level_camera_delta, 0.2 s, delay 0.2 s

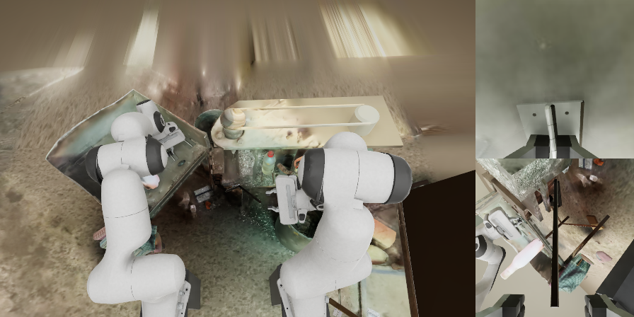R 125 1021 397, -95 31 10, 15 69 -71, 45. L -341 1128 683, 25 89 -39, 84 0 55, 5. Camera 1143, 0 86 50, 100 0 0

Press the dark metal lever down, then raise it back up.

R500500500500500500501 L503456493499500500495
